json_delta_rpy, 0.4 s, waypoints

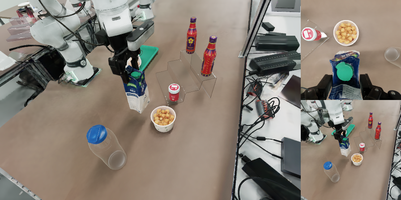R 556 -182 294, 2 -1 -100, -4 -100 1, 52. Camera 841 -538 648, -35 56 -75, 91 41 -11

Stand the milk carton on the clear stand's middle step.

{"arm": {"position": {"x": 50.8, "y": 137.6, "z": 12.5}, "rotation": {"roll": 0.8, "pitch": 2.5, "yaw": 20.8}}}
